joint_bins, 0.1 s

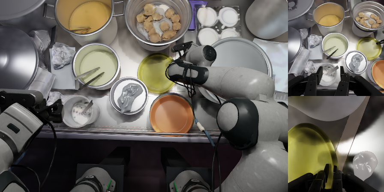R joints -19 59 20 -105 1 168 -30, 631 -167 73, 14 27 -95, 35 -91 -21, 15. L joints 14 -65 -2 -163 -9 126 17, 345 274 593, 48 1 -88, -2 -100 -3, 44. Camera 307 -11 1113, 13 2 -99, 3 -100 -1

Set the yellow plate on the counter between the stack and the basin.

128 132 127 132 127 127 127 0 128 128 128 128 128 128 128 127
